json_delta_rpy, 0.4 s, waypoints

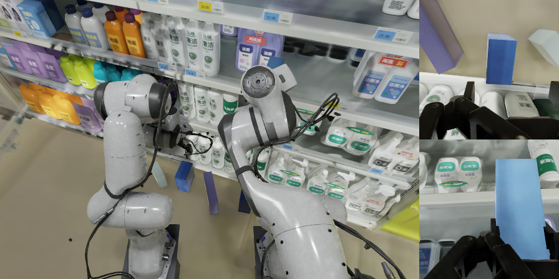R 343 -162 911, 64 -19 -75, 34 94 5, 49. L 470 200 365, -1 -1 -100, 23 97 -1, 89. Camera -319 -20 1559, 60 4 -80, 3 -100 -3

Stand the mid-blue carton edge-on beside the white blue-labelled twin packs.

{"right": {"position": {"x": -30.6, "y": -184.3, "z": 12.2}, "rotation": {"roll": -6.5, "pitch": -9.1, "yaw": 1.4}, "grip": 0.11}, "left": {"position": {"x": 25.7, "y": 3.5, "z": -78.9}, "rotation": {"roll": 0.6, "pitch": -0.6, "yaw": -3.5}}}
